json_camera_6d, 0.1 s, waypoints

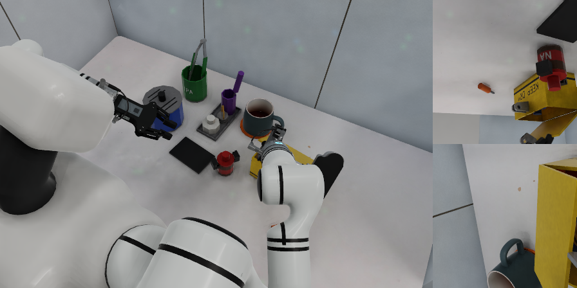R 125 -9 827, 8 -21 97, -45 87 22, 46. L -109 -33 810, 88 43 19, 27 -78 56, 27. Camera 835, 0 -59 -81
{"right": {"position": [0.125, -0.009, 0.827], "rotation": [0.890, 0.456, 0.023, -0.449, 0.865, 0.222], "gripper": 0.046}, "left": {"position": [-0.109, -0.033, 0.810], "rotation": [-0.390, 0.448, 0.804, 0.266, -0.782, 0.564], "gripper": 0.027}}

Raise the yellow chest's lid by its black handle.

{"right": {"position": [0.137, -0.035, 0.824], "rotation": [0.875, 0.484, 0.032, -0.483, 0.866, 0.130], "gripper": 0.046}, "left": {"position": [-0.109, -0.033, 0.810], "rotation": [-0.388, 0.449, 0.805, 0.266, -0.782, 0.564], "gripper": 0.026}}
